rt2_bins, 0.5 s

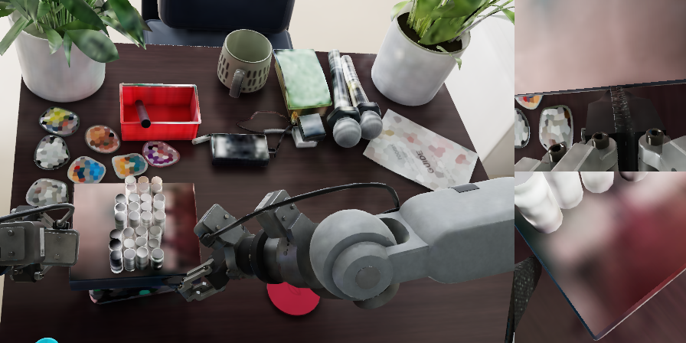R 388 130 95, 39 51 -77, 79 -61 -1, 89. L 417 291 101, 47 -36 -81, -87 0 -50, 0. Camera 4 217 853, 56 -23 -79, -13 -97 19

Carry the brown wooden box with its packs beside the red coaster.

0 128 114 126 128 128 130 54 128 114 129 128 128 127 255
